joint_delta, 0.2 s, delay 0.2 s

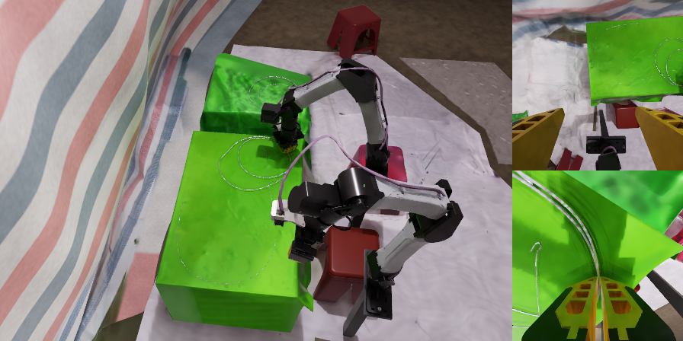R joints -3 112 70 -48 0 55, 338 -247 1, -1 1 -100, -85 -53 0, 4. L joints 14 77 98 -84 7 10, 272 275 302, 45 -2 -89, 2 -100 3, 94. Camera 283 762 1192, 10 -60 -80, -99 -17 0

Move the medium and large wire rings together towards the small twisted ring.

R500500500500499500510
